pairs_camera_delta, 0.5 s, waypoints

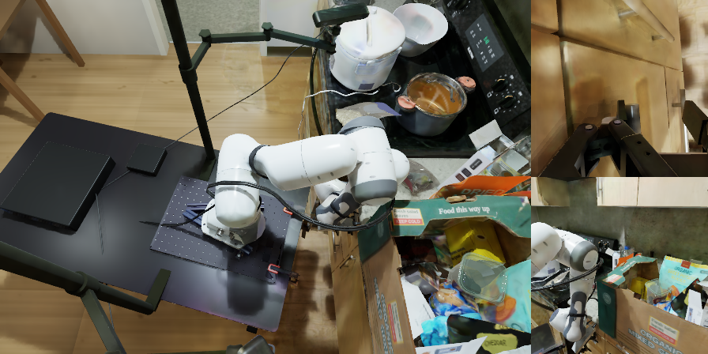R 343 242 1340, 40 71 58, -89 14 44, 55. Camera 1513, 0 -48 -88

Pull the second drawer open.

position x=-34 y=-7 z=-11 rotation rx=+0.0 ry=-5.6 rz=+0.1 grip=-33
